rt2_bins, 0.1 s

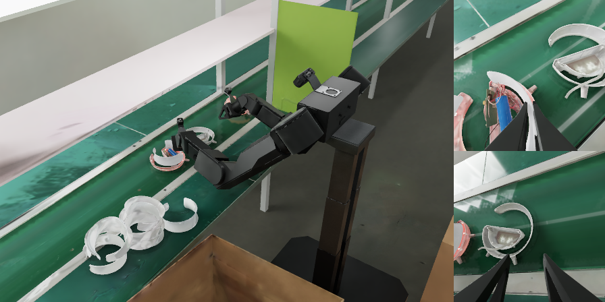R 595 -193 115, 70 17 -69, -6 -95 -30, 42. L 651 59 63, 61 -40 -68, -58 -82 -4, 7. Camera -551 1337 1223, 49 -66 -56, -81 -59 0

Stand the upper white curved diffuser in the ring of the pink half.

0 128 128 128 128 128 128 145 128 128 126 128 128 128 255
